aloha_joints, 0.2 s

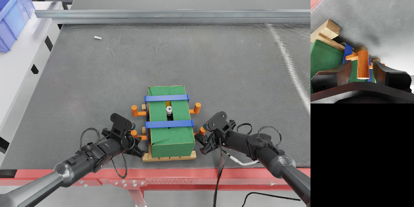R joints -4 75 -32 72 29 -98, 313 -217 81, 60 43 -68, -58 82 0, 40. L joints -38 91 -49 10 7 -11, 323 42 78, 56 -44 -70, 61 79 -1, 41. Camera 0 -9 746, 57 -5 -82, -10 -99 -1
[-0.665, 1.595, -0.848, 0.182, 0.118, -0.200, 0.51, -0.066, 1.307, -0.559, 1.252, 0.499, -1.707, 0.49]

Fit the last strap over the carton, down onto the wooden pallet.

[-0.652, 1.445, -0.797, 0.063, 0.213, -0.069, 0.53, -0.210, 1.175, -0.565, 1.052, 0.665, -1.567, 0.49]
